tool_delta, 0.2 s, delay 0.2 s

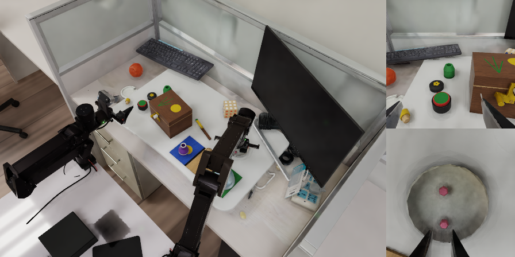R 176 1028 678, 8 97 24, 96 0 -29, 22. L -287 936 849, 67 7 74, 74 -3 -67, 87. Camera 1063, 0 79 61, 100 0 0

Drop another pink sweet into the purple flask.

R500502513500500500501 L500500500
